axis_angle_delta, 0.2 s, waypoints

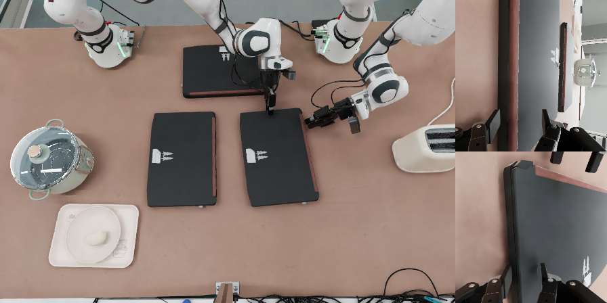R 306 192 29, 71 6 -70, 70 5 71, 40. L 376 343 47, 21 -87 -45, 5 -45 89, 57. Camera 854 30 1052, -34 -1 -94, 1 100 -2

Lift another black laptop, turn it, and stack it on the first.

right position: 0.8 0.5 -0.5; rotation: -0.71 -0.39 0.59 0.6; gripper: 4.0
left position: 0.2 0.0 -0.4; rotation: -0.50 0.86 0.05 0.2; gripper: 5.7
